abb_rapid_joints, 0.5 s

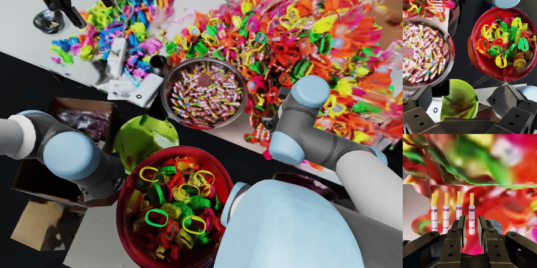R joints -243 -105 150 -144 -89 -6, 314 -206 72, 14 0 -99, 0 -100 0, 17. L joints -142 -119 100 -67 -119 80, 248 270 450, -17 -45 -88, -99 5 16, 85. Camera -90 -71 766, 41 14 -90, 32 -95 0
T_ROB_R: MoveAbsJ [-242.6,-105.0,150.4,-143.8,-89.2,-6.2], vmax, fine, tool0;
T_ROB_R: g_MoveTo 16.9;
T_ROB_L: MoveAbsJ [-141.5,-118.9,99.6,-66.7,-118.6,79.5], vmax, fine, tool0;
T_ROB_L: g_MoveTo 84.9;

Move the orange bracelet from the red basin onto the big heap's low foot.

T_ROB_R: MoveAbsJ [-234.5,-118.9,143.3,-122.2,-89.4,-10.7], vmax, fine, tool0;
